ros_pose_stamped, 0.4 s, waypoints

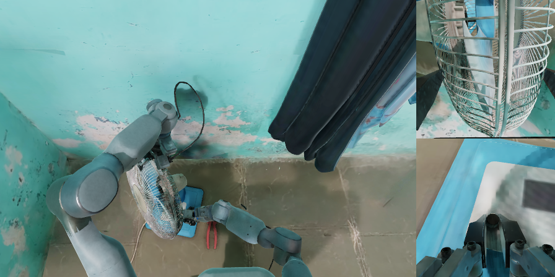R 406 174 38, 5 73 -68, 99 2 10, 14. L 502 244 511, -15 24 -96, -47 84 29, 93. Camera 76 58 1525, 48 -3 -88, -2 -100 2
right_pose: {position: {x: 0.4056, y: 0.1743, z: 0.0379}, orientation: {x: -0.625, y: -0.670, z: -0.311, w: 0.251}}
right_gripper: {position: 0.0137}
left_pose: {position: {x: 0.5019, y: 0.2442, z: 0.5114}, orientation: {x: 0.249, y: -0.958, z: -0.138, w: 0.043}}
left_gripper: {position: 0.0933}

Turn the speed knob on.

right_pose: {position: {x: 0.3966, y: 0.1723, z: 0.0320}, orientation: {x: -0.624, y: -0.674, z: -0.303, w: 0.254}}
right_gripper: {position: 0.0000}
left_pose: {position: {x: 0.5127, y: 0.2404, z: 0.5062}, orientation: {x: 0.252, y: -0.955, z: -0.143, w: 0.055}}
left_gripper: {position: 0.0533}
